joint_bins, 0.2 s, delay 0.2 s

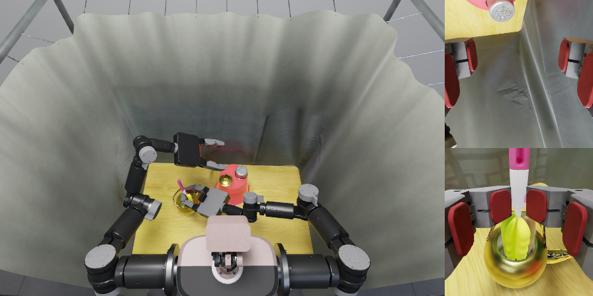R joints -27 105 -5 -62 14 23 56, 426 221 182, 46 79 -41, 87 -50 1, 12. L joints -150 -103 109 -79 -48 93 -137, 537 15 382, 21 -77 -60, 97 8 24, 106. Camera -108 10 1445, 55 0 -84, 0 -100 0

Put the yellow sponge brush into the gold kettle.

122 129 129 133 122 124 128 28 128 128 128 128 128 128 128 255
